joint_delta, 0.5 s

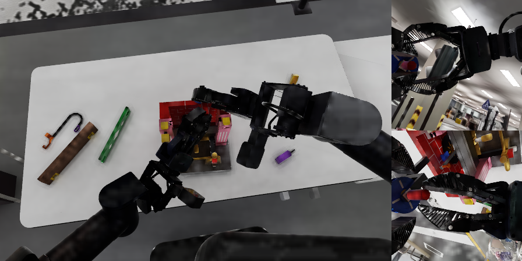R joints -24 -43 37 -122 60 -17 50, 458 -28 292, 55 56 -62, 7 71 70, 65. L joints -20 38 -64 -91 -39 -11 45, 420 -14 287, 64 -67 36, -4 -50 -86, 23. Camera 141 58 925, 35 -7 -93, -19 -98 0

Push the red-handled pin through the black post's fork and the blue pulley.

R500500500500500500500501 L522514497462490523498501
